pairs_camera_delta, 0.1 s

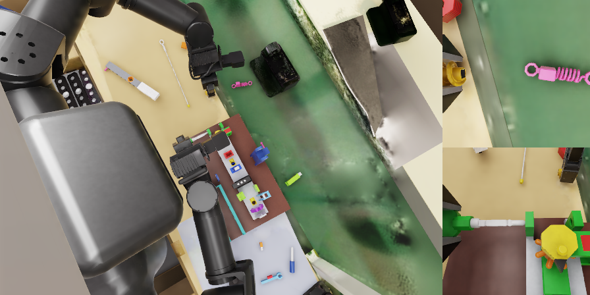R -125 -9 891, -21 -24 95, 41 86 31, 30. L -42 -214 1007, 5 34 94, 26 91 -34, 28. Camera 973, 0 -18 -98

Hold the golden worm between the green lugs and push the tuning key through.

R: position x=+0 y=+0 z=+0 rotation rx=+0.0 ry=+0.1 rz=+0.0 grip=-12 | L: position x=-1 y=-2 z=-20 rotation rx=-0.2 ry=+0.0 rz=+0.0 grip=-13
